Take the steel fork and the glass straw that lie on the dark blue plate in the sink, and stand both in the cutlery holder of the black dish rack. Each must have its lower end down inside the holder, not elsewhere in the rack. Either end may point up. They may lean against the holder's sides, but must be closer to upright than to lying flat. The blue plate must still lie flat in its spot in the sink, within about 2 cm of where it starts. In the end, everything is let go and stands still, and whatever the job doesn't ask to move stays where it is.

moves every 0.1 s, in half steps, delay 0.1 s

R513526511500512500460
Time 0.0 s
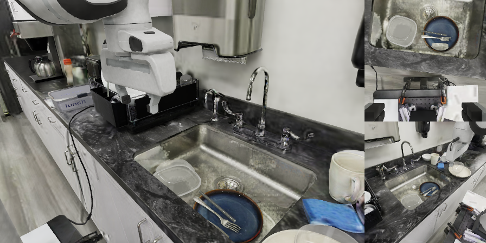C526 R470546364500600498574499433078e393460282

R524550520500522498460
R528562526498522498462
R528558526498526498484
R528552526500534498505
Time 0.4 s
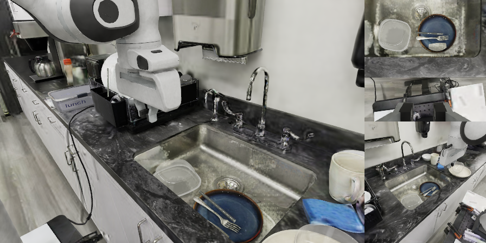C526 R475558368501600497558497419024e400456291

R519536517500520498500
R517538517498520498500
R520538519498532498500
R528554524498536498500
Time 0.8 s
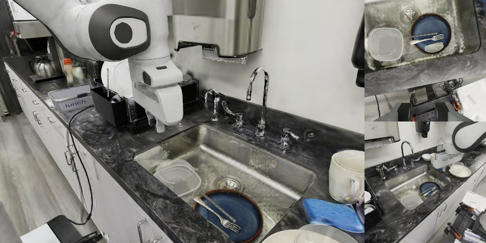C526 R479565371501600496543496410024e407454299

R528558526498536498500
R526546522498536496500
R524544520498536496500
R524548520498536498500
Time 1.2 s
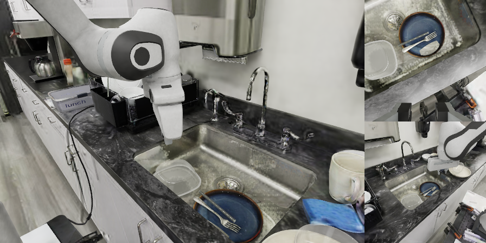C526 R484577376501600495514495401024e419454311

R524548520498536498500
R524546522498536496500
R524546522498536496500
R524548520498534498500
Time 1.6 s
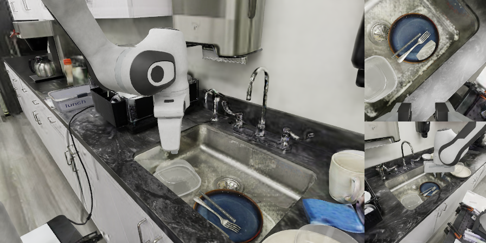C526 R489587380501600493487493401024e430457320

R526548520498534498500
R526548522498536496500
R524550522498536496500
R526552524498536498500
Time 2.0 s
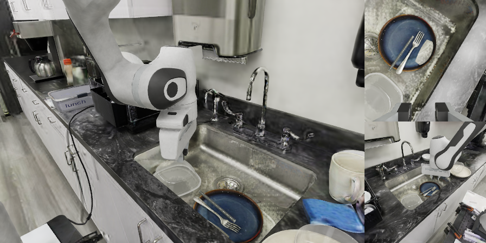C526 R494597384500600492461493408024e440462328

R528552524498536498500
R530558526498536496500
R528562528498536496500
R528564528498532498500
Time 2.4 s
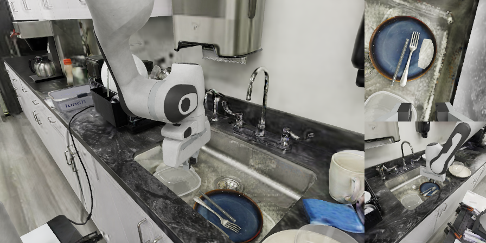C526 R498607388500600491440492421024e449468336

R532560526498526498500
R528550524500522498500
R522542520500512498500
R515534517
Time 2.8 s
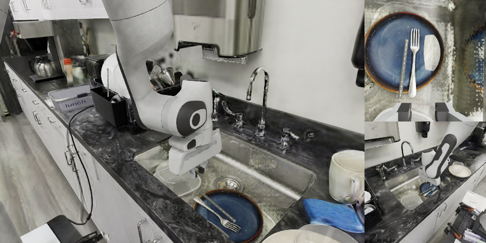C526 R504618392499600490428493431024e455477344

R515528511
R511522509
R509518507500502500500
R507514508
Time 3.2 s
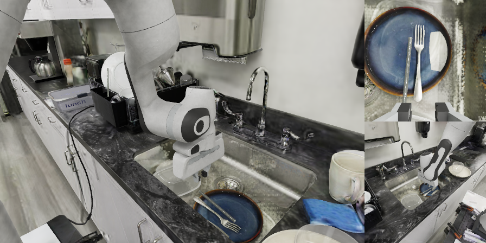C526 R506623394499599490428492431024e458481347

R509514507
R507514508
R507514508e497514518
R504514506e495512518
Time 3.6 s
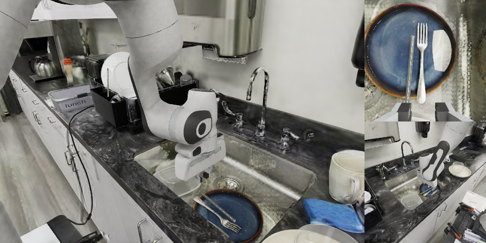C526 R507625395499599490427492432024e459483348

R502508504
R502504502
R504500498
hold
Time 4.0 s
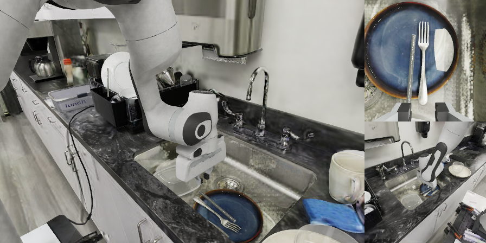C526 R508626396499599490427492432024e459485350

hold
hold
R502530496
R503556490
R507578487
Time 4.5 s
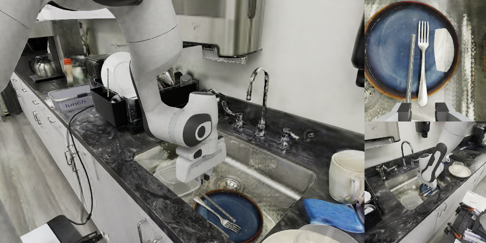C526 R508631395499599490428492432024e460488352

R511572487
R509564491
R506564494
R502554496
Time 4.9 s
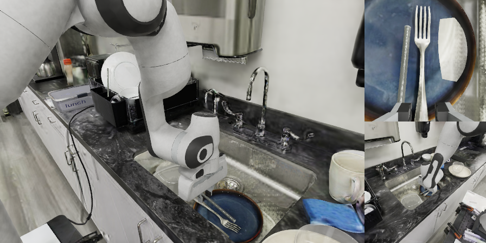C526 R509647392499599490428492431024e465498356

R502538498
R504516500
R504510500
R502508498
